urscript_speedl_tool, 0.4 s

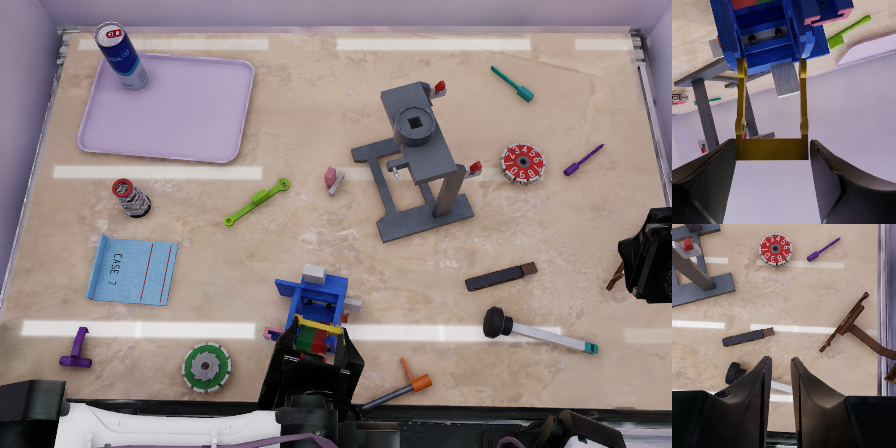R 331 623 221, -3 57 82, 100 0 4, 16. L -39 748 141, -4 74 67, -95 -24 20, 57. Camera 907, -2 93 37, 100 2 0

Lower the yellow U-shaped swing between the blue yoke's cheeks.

speedl(in_tool([0.000, 0.000, 0.000, 0.00, 0.00, 0.00]), a=5) # right
rq_move(211) # right
speedl(in_tool([0.007, 0.013, 0.016, 0.15, 0.03, -0.13]), a=5) # left
rq_move(209) # left
